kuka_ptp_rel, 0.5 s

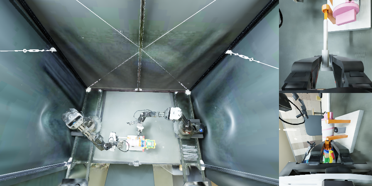R joints -13 32 12 79 74 -45, -100 -5 109, -91 25 -32, 32 -4 -95, 18. L joints -42 -3 38 38 58 -58, -107 180 108, 36 -38 -85, -92 3 -40, 14. Camera -196 16 1252, 43 -2 -90, 1 -100 3

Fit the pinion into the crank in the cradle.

R: PTP_REL {A1 0.27, A2 0.16, A3 -0.02, A4 0.21, A5 -0.22, A6 -0.11}
R: GRIP(0.0)
L: PTP_REL {A1 1.73, A2 1.84, A3 -2.20, A4 0.17, A5 -0.57, A6 1.57}
L: GRIP(0.0)
